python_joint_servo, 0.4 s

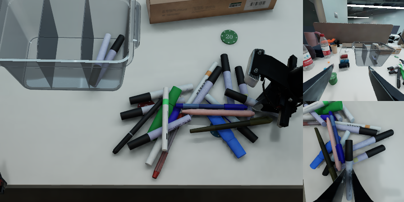R joints -1 120 87 -54 -32 -73, 401 -226 26, 2 53 -85, 95 -28 -15, 15. L joints -1 2 1 2 0 0, 250 300 178, 100 -1 -1, -1 -100 0, 88. Camera 0 1 847, 44 -1 -90, 2 -100 2
right.servo_j([-0.025, 2.095, 1.511, -0.943, -0.559, -1.272])
right.gripper.move(0.015)
left.servo_j([-0.012, 0.032, 0.023, 0.044, -0.002, 0.005])
left.gripper.move(0.088)

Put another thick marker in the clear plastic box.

right.servo_j([-0.031, 2.076, 1.550, -1.007, -0.553, -1.272])
right.gripper.move(0.000)
